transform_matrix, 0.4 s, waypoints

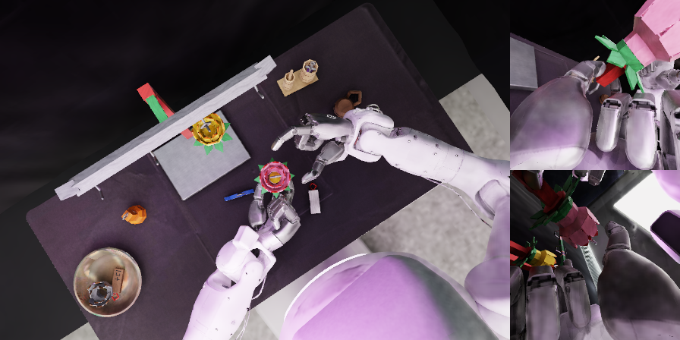R 395 -84 278, -14 99 -1, -97 -14 -18, 79, tips -64 -48 198, -61 -143 198, -27 -77 97, -7 -80 91, 11 -88 81. L 392 -43 202, 85 -47 23, -49 -87 3, 14, tips -45 84 190, -45 107 191, -27 77 97, -6 80 92, 12 87 83. Camera 379 24 1045, 6 -5 -100, -58 -81 0
right matrix: 0.184 -0.973 -0.136 0.395 0.013 -0.136 0.991 -0.084 -0.983 -0.184 -0.012 0.278; gripper: 0.079; thumb: -0.064 -0.048 0.198; index: -0.061 -0.143 0.198; middle: -0.027 -0.077 0.097; ring: -0.007 -0.080 0.091; little: 0.011 -0.088 0.081
left matrix: -0.189 -0.492 0.850 0.392 0.139 -0.870 -0.473 -0.043 0.972 0.029 0.233 0.202; gripper: 0.014; thumb: -0.045 0.084 0.190; index: -0.045 0.107 0.191; middle: -0.027 0.077 0.097; ring: -0.006 0.080 0.092; little: 0.012 0.087 0.083

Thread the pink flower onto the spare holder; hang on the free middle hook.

right matrix: 0.184 -0.974 -0.136 0.395 0.015 -0.135 0.991 -0.084 -0.983 -0.184 -0.011 0.278; gripper: 0.082
left matrix: -0.207 -0.263 0.942 0.443 0.246 -0.946 -0.210 0.048 0.947 0.189 0.261 0.246; gripper: 0.000; thumb: -0.045 0.083 0.190; index: -0.045 0.106 0.191
